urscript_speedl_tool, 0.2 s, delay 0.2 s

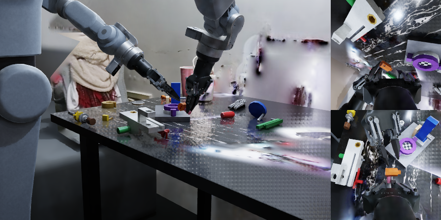R 72 243 1100, -27 93 24, 69 2 72, 11. L 36 214 1148, 73 61 -31, 10 35 93, 41. Camera 304, 0 22 98, 100 0 0

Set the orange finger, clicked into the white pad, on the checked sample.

speedl(in_tool([0.000, -0.002, 0.000, 0.00, 0.00, 0.00]), a=5) # right
rq_move(255) # right
speedl(in_tool([0.011, -0.009, -0.002, -0.03, -0.19, -0.65]), a=5) # left
rq_move(155) # left
